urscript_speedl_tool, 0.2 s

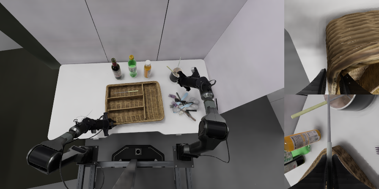R 232 831 409, -42 76 49, 52 65 -55, 6. L -182 944 142, 52 84 16, -9 -13 99, 17. Camera 1012, 1 94 35, 100 -1 0

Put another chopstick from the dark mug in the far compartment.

speedl(in_tool([-0.073, -0.013, -0.005, 0.04, -0.10, -0.36]), a=5) # right
rq_move(255) # right
speedl(in_tool([0.000, 0.000, 0.000, 0.00, 0.00, 0.00]), a=5) # left
rq_move(236) # left
